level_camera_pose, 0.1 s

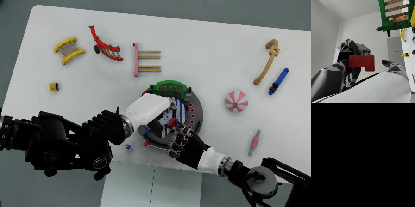R 37 643 134, -59 -27 76, -34 94 7, 63, tips -26 123 205, -30 197 211, -39 127 163, -60 130 156, -82 134 150. L 39 633 137, 68 67 -30, 35 6 93, 21, tips 28 116 189, 30 174 200, 37 127 148, 58 132 142, 80 136 135. Camera 773, -1 96 29, 100 1 0
R509661284441473576466594507063t500500500i500500500m500500500r500500500l500500500 L510658284568567470535506593021t500500500i500500500m500500500r500500500l500500500

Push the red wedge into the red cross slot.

R509661284441473576466594507069t500501500 L509659284568567470535506594000
